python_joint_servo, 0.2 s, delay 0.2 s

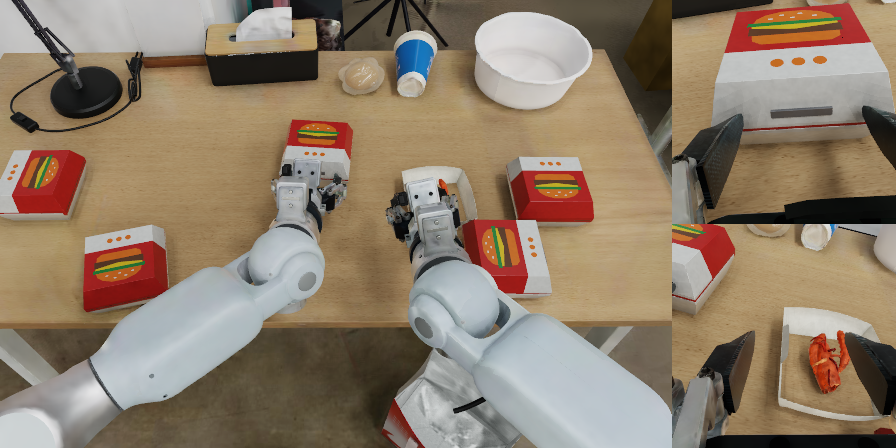R joints -87 -59 72 97 146 -20 38, 675 -176 101, 90 -3 -44, 7 -98 20, 61. L joints -61 -73 81 -75 -143 17 -48, 764 -8 51, 89 -10 -44, -12 -99 -1, 76. Camera 151 -33 761, 58 -1 -82, -3 -100 -1
right.servo_j([-1.526, -1.027, 1.249, 1.687, 2.556, -0.344, 0.655])
right.gripper.move(0.061)
left.servo_j([-1.072, -1.283, 1.416, -1.307, -2.497, 0.292, -0.834])
left.gripper.move(0.076)

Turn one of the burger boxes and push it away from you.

right.servo_j([-1.526, -1.027, 1.250, 1.687, 2.556, -0.345, 0.656])
right.gripper.move(0.060)
left.servo_j([-1.014, -1.396, 1.387, -1.125, -2.502, 0.302, -0.890])
